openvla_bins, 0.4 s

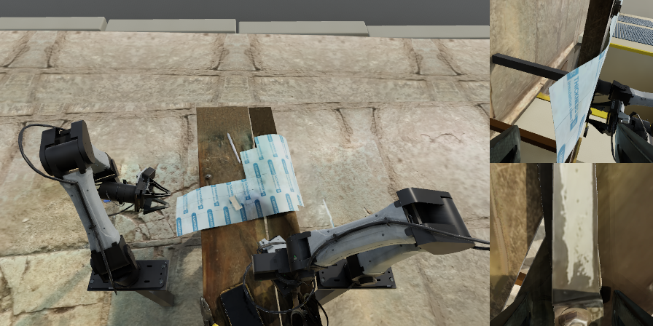R 117 312 812, 1 53 85, 83 -48 29, 54. L -253 115 961, 97 17 20, 26 -66 -71, 64. Camera 873, 0 -53 -85

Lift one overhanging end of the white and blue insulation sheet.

127 118 112 127 129 128 143 151 131 132 129 128 129 164
